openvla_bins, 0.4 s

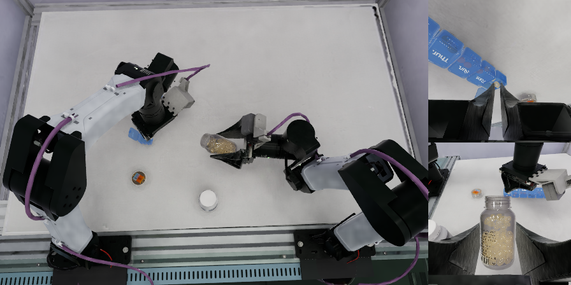R 5 8 722, -100 -8 4, 9 -95 31, 48. L -178 -20 807, -2 32 95, 65 72 -23, 8. Camera 795, 0 -30 -95

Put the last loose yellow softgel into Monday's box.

128 128 128 128 128 128 87 128 129 131 128 128 128 4
